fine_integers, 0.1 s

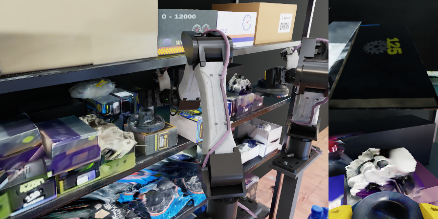R 206 -392 208, 94 -32 -12, -32 -95 -1, 52. L 501 -7 134, 99 7 -13, 7 -100 0, 87. Camera -245 586 420, 70 -63 -34, -67 -74 0
20636,-39245,20760,21739,-3768,19335,5155,50131,-727,13381,-23278,-852,-20399,8742

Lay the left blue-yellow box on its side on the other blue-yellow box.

20636,-39246,20763,21735,-3765,19335,3460,51805,-410,12583,-23333,-739,-20067,8694
